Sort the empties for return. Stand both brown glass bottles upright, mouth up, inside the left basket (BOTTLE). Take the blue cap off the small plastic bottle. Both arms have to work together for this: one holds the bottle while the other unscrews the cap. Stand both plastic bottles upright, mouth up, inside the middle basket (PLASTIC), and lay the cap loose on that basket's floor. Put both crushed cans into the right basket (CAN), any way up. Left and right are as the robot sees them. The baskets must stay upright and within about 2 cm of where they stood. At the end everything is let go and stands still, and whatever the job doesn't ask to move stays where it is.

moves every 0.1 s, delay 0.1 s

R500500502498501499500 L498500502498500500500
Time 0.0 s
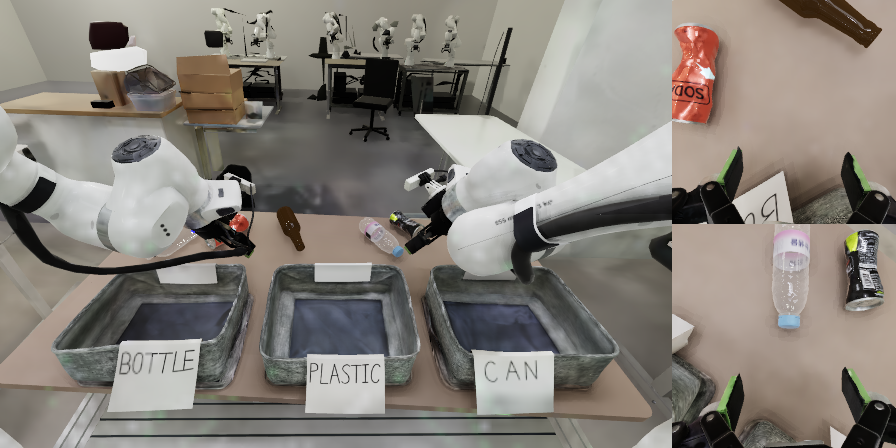C535 R557615393480584550576482562088e607505274 L446622391517588544586508450087e404506273

R500500505495501499500 L497499505497500501500
R501499527488503496495 L485494526493500502494
R501498547482504495495 L474490544489499502494
R501498559481504494495 L466488555488499502493
R501498556484504495500 L471489551489500502500
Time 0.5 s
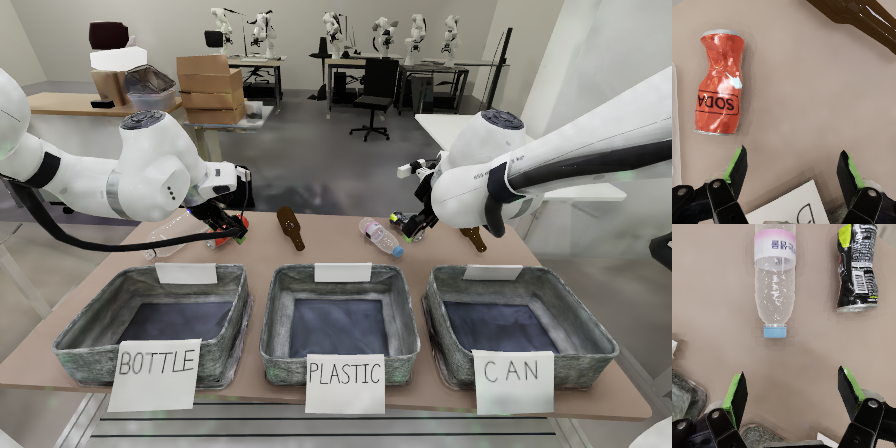C535 R558615409488595530579491561083e603508288 L436618406514594531587504450081e406507283

R502499548487504495500 L475491545490500502500
R504497547487503495500 L472490546489500502500
R504498545487503495500 L482493530493500502500
R504498544488503495500 L495496513496500501500
R503498539489503494500 L503500498
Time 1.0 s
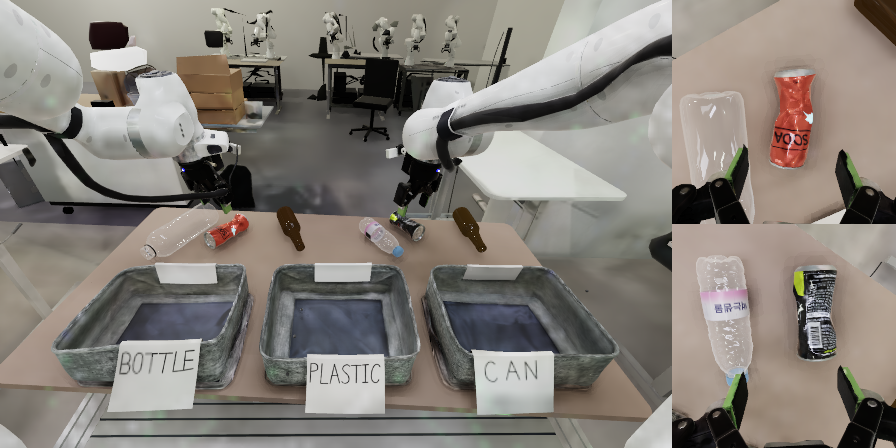C535 R560615432497600507582498557082e596518316 L426615424510598518587500450079e409511300

R503498535488503494500 L499499498
R502498523492502496500 L498499500
R501498512496501498500
R500497500
R501497498
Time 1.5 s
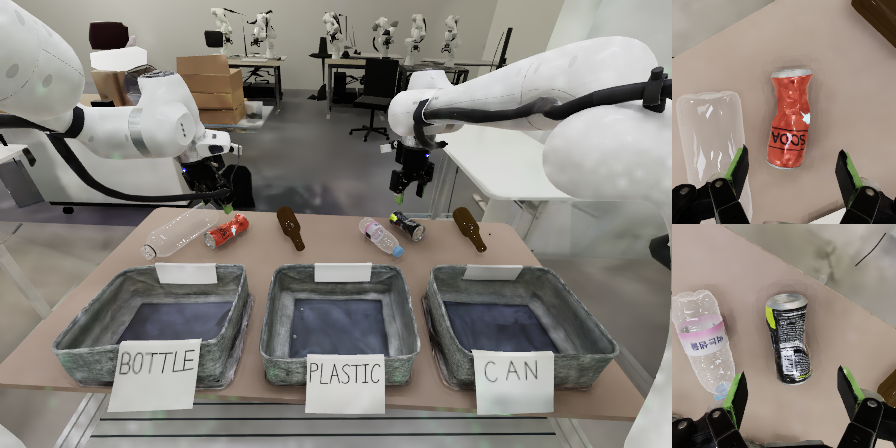C535 R561615442503600495584500555082e592531332 L426615423510598518587500451079e409511300

hold
hold
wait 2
R500503500 L500503500502501502500
R500507499500499500500 L500507501503502504500
R502527497500498500495 L502526504505504508500
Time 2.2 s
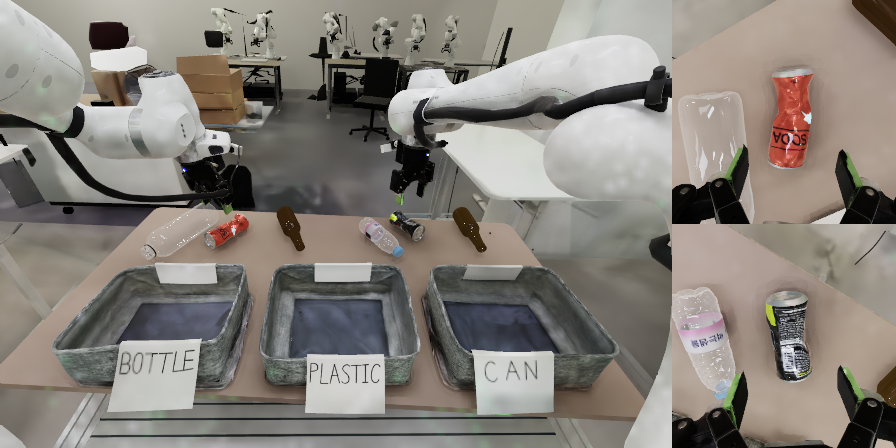C535 R561616441503600495584500555082e592531332 L426616423508598519586503449079e410512302

R504544495501497501495 L504542507507506510500
R504549496 L504546511505503507500
R502539498 L502539510
R500524499 L498523510
R500519500 L500518507
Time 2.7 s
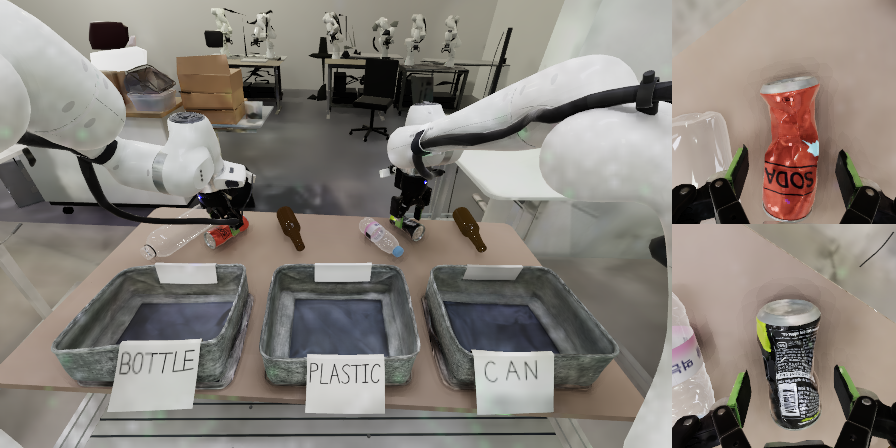C535 R562636439503600496582500557077e592532333 L426635427499597524582514445079e414515309

R500512501 L502512504
R500507501 L501507503
R500502501500500500460 L500502503500500499460
R500501501500500500460 L501501502500500499460
R500501501500500500460 L501502501500500500460
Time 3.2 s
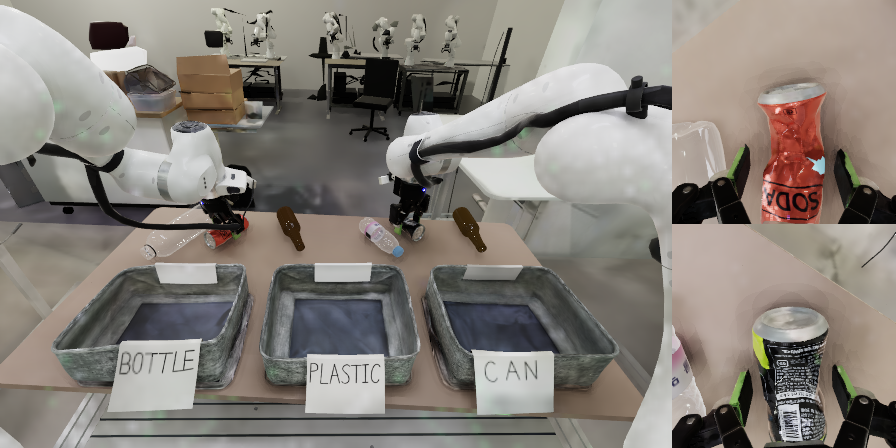C535 R562640439503600496582500557064e592533334 L427638428500597525583514445067e414517312

R500501501500500500460 L501502500500500500460
R500500501500500500460 L500501501500500500460
R500500501500500500460 L500501501500500500460
R500500500500500500460 L500501500500500500460
R500500500500500500460 L500501500500500500460
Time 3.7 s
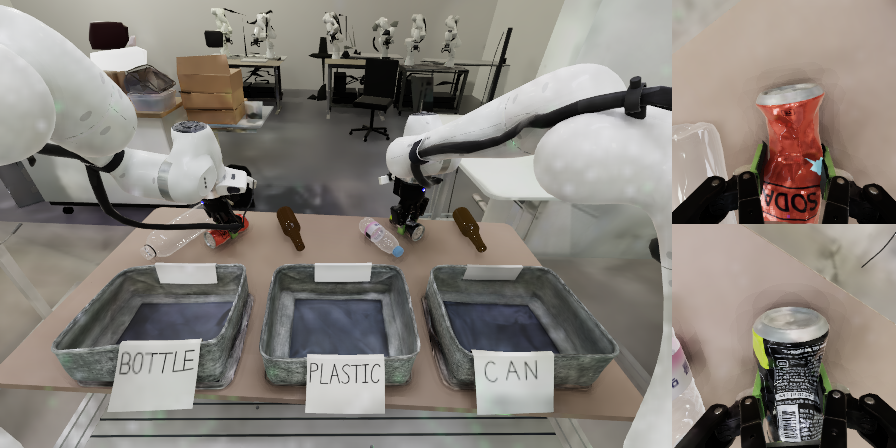C535 R562640439503600496582500557045e592533334 L427638428500597525582514445048e414517312

hold
R500494500
R500487500
R503467493
R506453487
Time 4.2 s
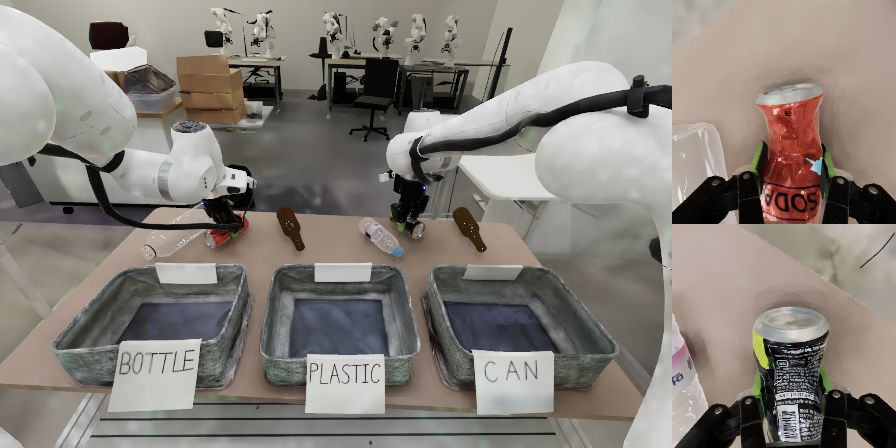C535 R563634439503600496582500557045e593530330 L427638428500597525582514445048e414517312

R514451470499501500490
R519460457498501501490
R524474446497502501490
R525478443497502502490
R527484441497502502490
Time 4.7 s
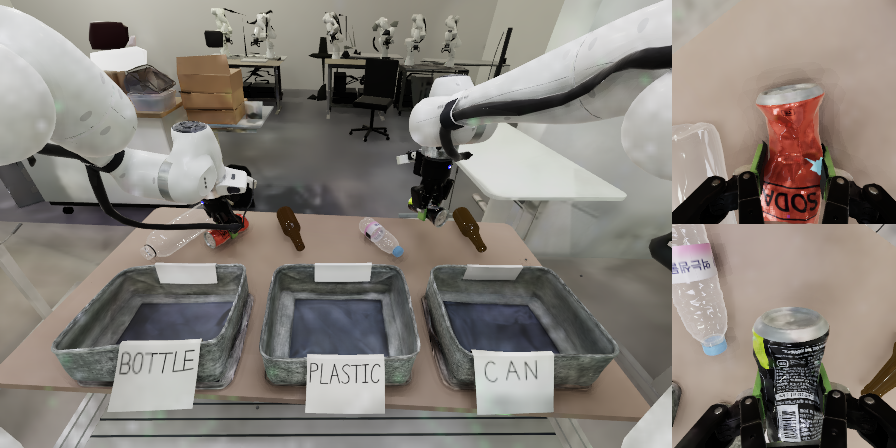C535 R573614418503600491584502554045e599516311 L427638428500597525582514445048e414517312

R527486441498502502490
R527488441497502501490
R526489441497502501490
R526489442497502502490
R527489441498503502490
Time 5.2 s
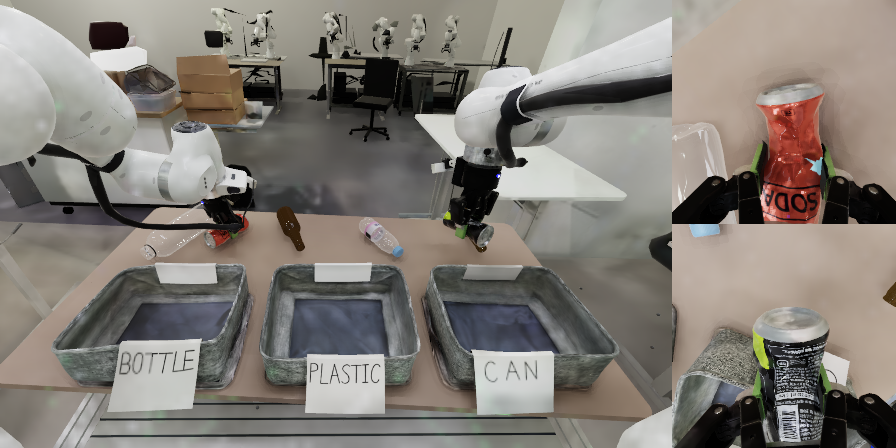C535 R588607387501599486586507550045e607507284 L427638428500597525582514445048e414517312

R527490440497503502490
R527493440497502501490
R526505444497502501490
R526514446498502501490
R520536458
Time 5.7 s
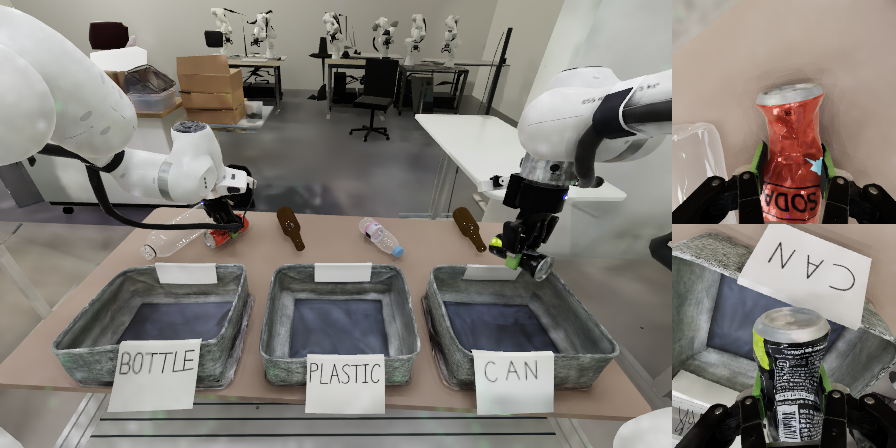C535 R602606357498598480588511545045e612507260 L427638428500597525582514445048e414517312

R515550470
R506559485
R503555493
R501539499
R501528500
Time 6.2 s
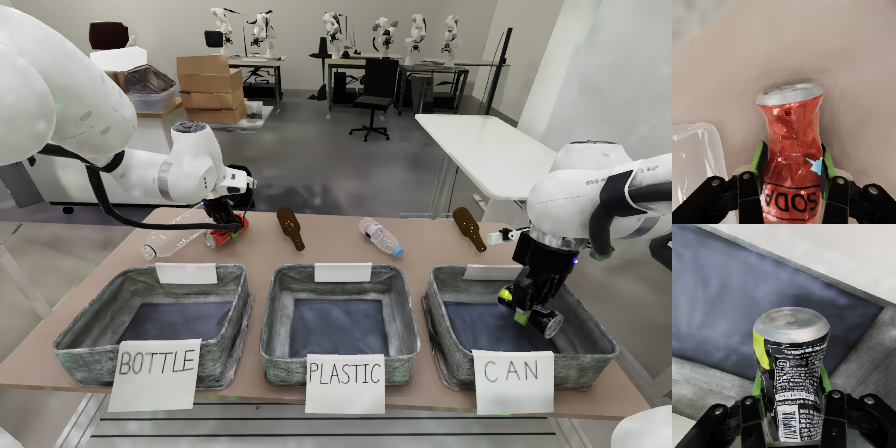C535 R606632348498598480589511545045e613507256 L427638428500597525582514445048e414517312

R500514501
R500508500
R500503500
hold
hold
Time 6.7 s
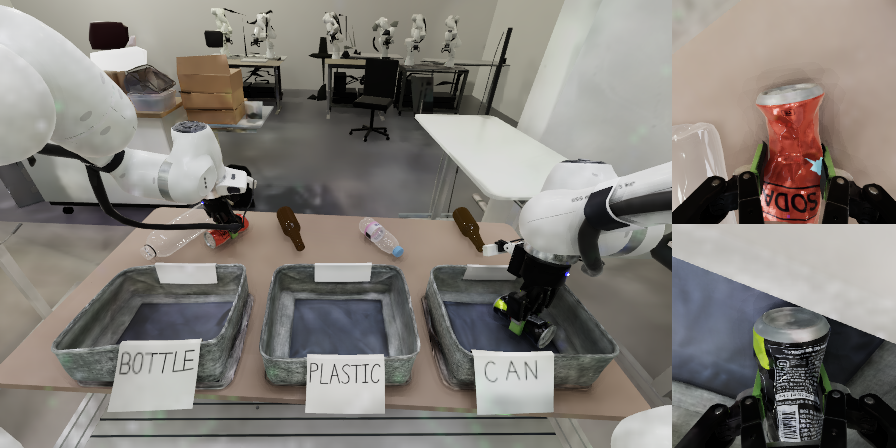C535 R606636348498598480588511545045e612506261 L427638428500597525582514445048e414517311

hold
R500501499500500500517 L501495500
R499500499500500500517 L501488500
R499500500500500500517 L509470496
R500499500500500500510 L516454491500499500490
R500494500 L533453481499496499490
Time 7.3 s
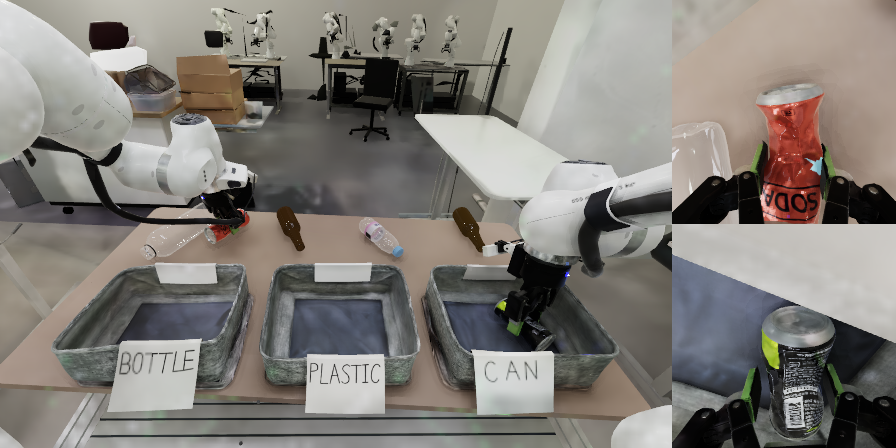C535 R606636348498598480588511546062e613507260 L431628427501597525583514445048e414515307

R500489501 L544462476499493498490
R501470504 L553475473499493497490
R501455506 L553478472500492497490
R503441510 L552481471500492498490
R504440513500501499500 L553483471500493498490
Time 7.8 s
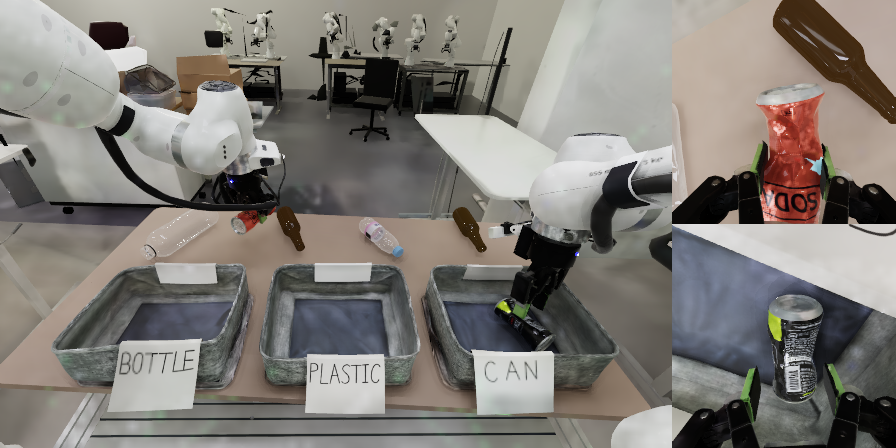C535 R606618351497598481588511545061e613508255 L458614413503597524590508457048e415510296

R509450525505504499500 L554486471499493498490
R512458534509507498500 L553486472499493498490
R518473542514510498500 L553486473499493498490
R521482548517512498500 L554487472499493498490
R528490550519512500500 L552489472499493498490
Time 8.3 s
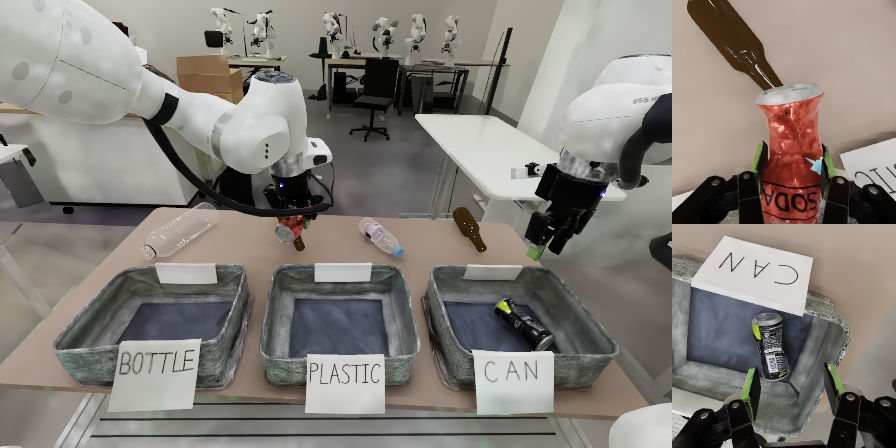C535 R614598371498600502595501533061e613509252 L488608398505597522595502469048e418509292

R531490549519512501500 L553489473500493499490
R535486547519513502500 L554490472500493499490
R535484545518513502500 L555490472500493499490
R536482544520513504500 L554491473499493498490
R535481542521513505500 L553491474499494498490
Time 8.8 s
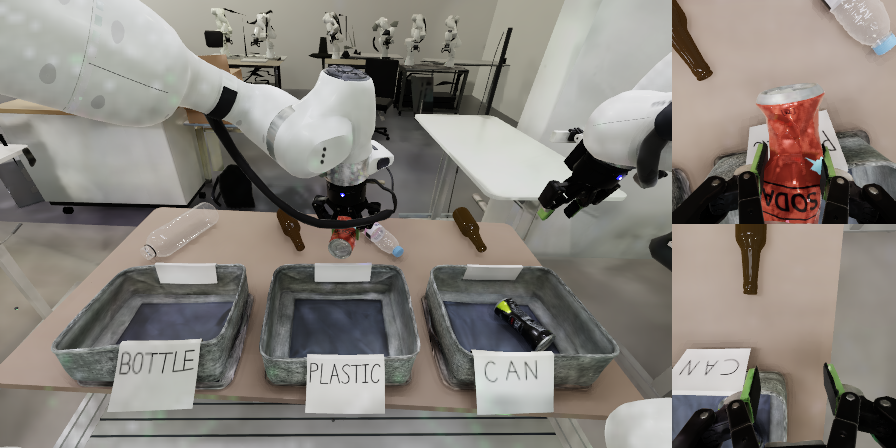C535 R632589396500592538600497507061e612508255 L518605382506597521598498481048e426512292

R521489524514507504500 L554492473499494499490
R506498509505502501500 L554493472500494499490
R497500502 L555495472500494499490
L554496472500494499490
L554499473500494499490
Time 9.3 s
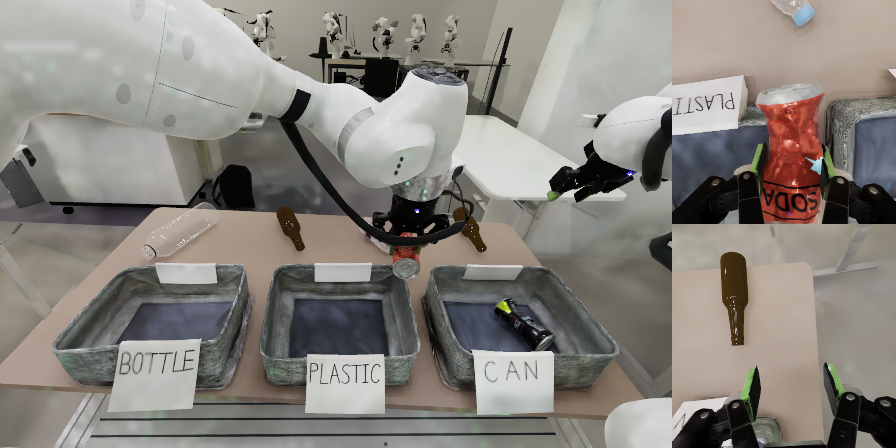C535 R638586402500586550600500500061e613507257 L547603366508598520599494492048e439518296

L555501472500495499490
L554508472500496499490
L552513474500496500490
L545527478
L539537481
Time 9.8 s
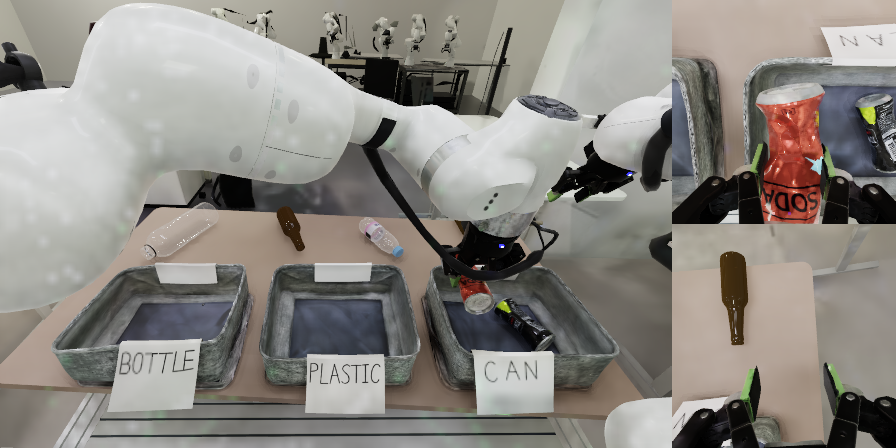C535 R638586402500586550600500500061e613507257 L575612350508598519600493499048e456530298

L524543490
L515542496
L505530501
L502521501
L500509501
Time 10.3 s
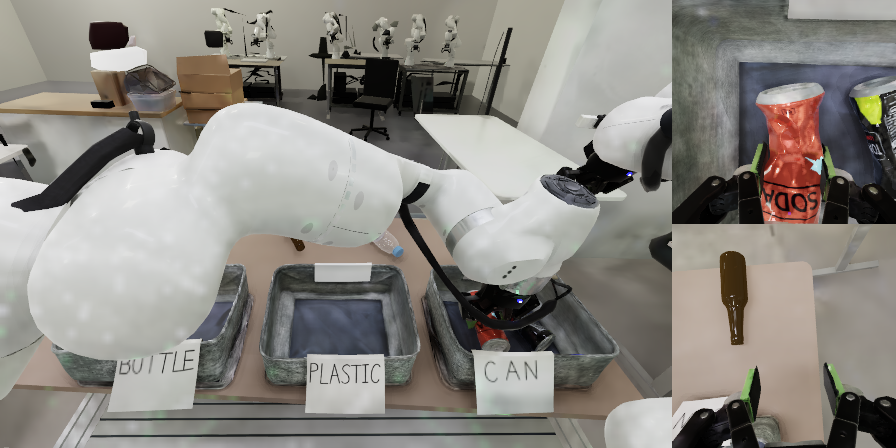C535 R638586402500586550600500500061e613507257 L583633346507598519600493499048e466541299

L500503501
hold
L500497501
L501497501
L500497501
L500497501
L500496501
L500497500
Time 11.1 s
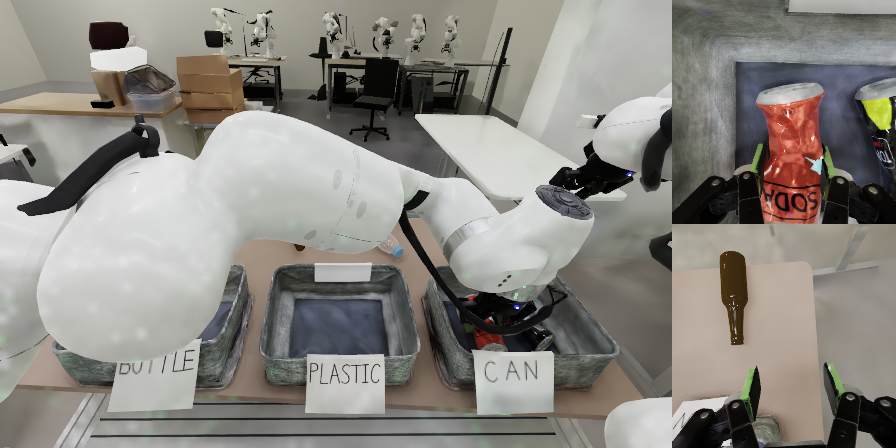C535 R638586402500586550600500500061e613507257 L583634346508598520600493499048e466542299

L500498500
hold
hold
hold
L500499500500500500515
L500499500500500500515
